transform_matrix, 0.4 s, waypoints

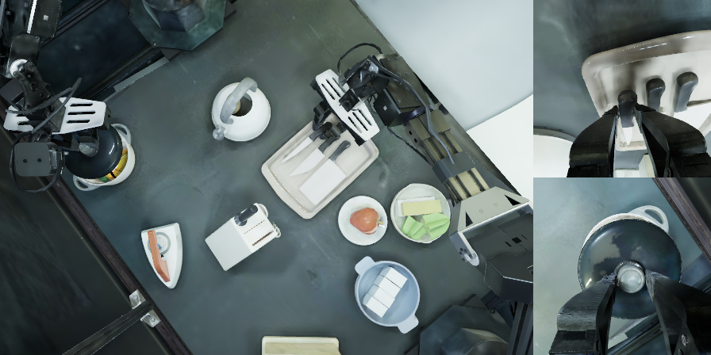R 316 -295 112, 19 25 -95, 80 -59 0, 26. L -63 -62 22, 36 -1 -93, 2 100 0, 11. Camera 148 21 766, -8 -10 -99, -78 62 0
right matrix: 0.563 0.805 0.188 0.316 0.766 -0.593 0.249 -0.295 0.312 0.004 -0.950 0.112; gripper: 0.026
left matrix: -0.932 0.017 0.362 -0.063 0.015 1.000 -0.009 -0.062 -0.363 -0.003 -0.932 0.022; gripper: 0.011

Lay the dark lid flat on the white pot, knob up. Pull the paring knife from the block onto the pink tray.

right matrix: 0.562 0.806 0.186 0.316 0.766 -0.592 0.250 -0.293 0.312 0.002 -0.950 0.111; gripper: 0.000
left matrix: -0.930 0.015 0.368 -0.063 0.015 1.000 -0.002 -0.061 -0.368 0.004 -0.930 0.023; gripper: 0.000
